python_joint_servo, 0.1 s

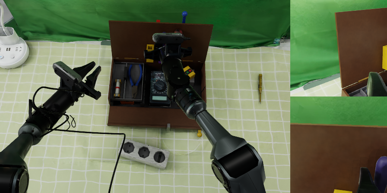R joints 32 130 -110 -79 19 90, 597 -8 197, 91 20 -35, 19 -98 -6, 28. L joints -1 101 -52 47 -46 -31, 473 193 205, 84 -52 -14, -52 -85 0, 23. Camera 11 9 1027, 42 3 -91, 7 -100 0
right.servo_j([0.561, 2.272, -1.920, -1.381, 0.337, 1.573])
right.gripper.move(0.028)
left.servo_j([-0.015, 1.754, -0.909, 0.818, -0.801, -0.533])
left.gripper.move(0.023)

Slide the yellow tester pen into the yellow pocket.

right.servo_j([0.569, 2.211, -1.860, -1.384, 0.347, 1.579])
right.gripper.move(0.029)
